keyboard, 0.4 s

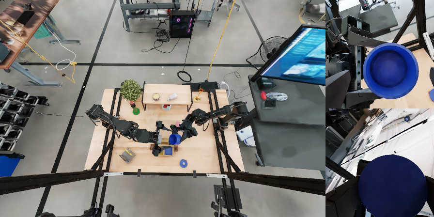R 78 711 133, -56 -21 -80, 69 -65 -31, 60. L 37 682 130, 93 36 -1, -12 30 -95, 78. Camera 1037, 0 91 42, 100 0 0

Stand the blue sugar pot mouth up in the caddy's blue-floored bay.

R> x11 L> d8 f4
